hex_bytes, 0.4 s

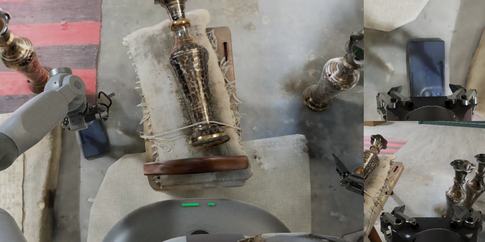R 371 853 183, -24 56 80, 96 0 28, 97. L -291 1238 344, 0 100 0, -96 0 -29, 97. Camera 1273, 0 96 28, 100 0 0

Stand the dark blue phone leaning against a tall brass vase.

80080080080080080000084480883E8228037E8000
